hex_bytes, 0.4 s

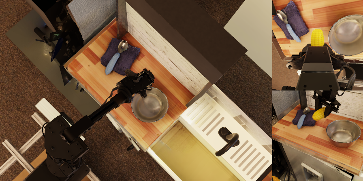R -16 1060 212, -21 97 12, 56 23 -80, 28. Camera 1163, 0 98 18, 100 0 0

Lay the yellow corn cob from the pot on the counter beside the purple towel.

73537997B90085E6D3B50
